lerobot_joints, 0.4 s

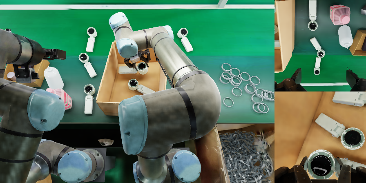R joints 102 -71 97 -103 -108 2, 500 -55 121, -16 -34 -93, -25 92 -29, 58. L joints 73 -126 113 -104 -81 -14, 376 290 407, 48 2 -88, -1 100 2, 87. Camera 27 -27 920, 38 0 -93, 0 -100 0
{"right_j1.pos": 102.4, "right_j2.pos": -71.4, "right_j3.pos": 97.2, "right_j4.pos": -102.5, "right_j5.pos": -107.6, "right_j6.pos": 2.2, "right_grip.pos": 66, "left_j1.pos": 73.1, "left_j2.pos": -126.3, "left_j3.pos": 112.8, "left_j4.pos": -104.1, "left_j5.pos": -81.1, "left_j6.pos": -14.4, "left_grip.pos": 100}

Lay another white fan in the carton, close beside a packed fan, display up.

{"right_j1.pos": 103.7, "right_j2.pos": -67.6, "right_j3.pos": 97.7, "right_j4.pos": -102.2, "right_j5.pos": -107.4, "right_j6.pos": 13.6, "right_grip.pos": 20, "left_j1.pos": 73.1, "left_j2.pos": -126.3, "left_j3.pos": 112.8, "left_j4.pos": -104.1, "left_j5.pos": -81.1, "left_j6.pos": -14.4, "left_grip.pos": 100}
